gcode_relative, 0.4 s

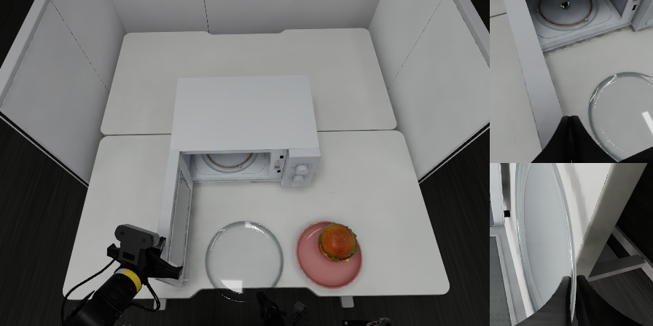R 116 -18 12, 81 39 -43, -39 -18 -90, 4. L 217 219 305, 67 -23 -71, -32 -95 0, 0. Camera 58 17 995, 46 1 -89, -2 -100 -2

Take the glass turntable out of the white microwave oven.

T1 G91 G1 X-0.3 Y0.9 Z1.2 A0.2 B-0.1 C0.1 S24.2
